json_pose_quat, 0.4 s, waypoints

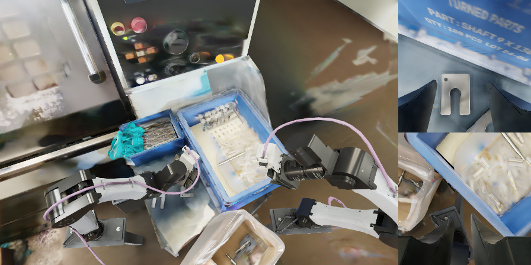R 95 -234 372, 20 53 -83, 94 -35 0, 20. L 207 32 135, 54 -57 -62, -71 -70 2, 62. Camera -96 4 1068, 46 -2 -89, -6 -100 0
{"right": {"position": [0.095, -0.234, 0.372], "rotation": [0.168, -0.785, -0.545, -0.242], "gripper": 0.020}, "left": {"position": [0.207, 0.032, 0.135], "rotation": [0.178, 0.830, -0.344, 0.401], "gripper": 0.062}}

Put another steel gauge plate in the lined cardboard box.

{"right": {"gripper": 0.021}, "left": {"position": [0.203, 0.046, 0.110], "rotation": [0.155, 0.840, -0.355, 0.381], "gripper": 0.063}}
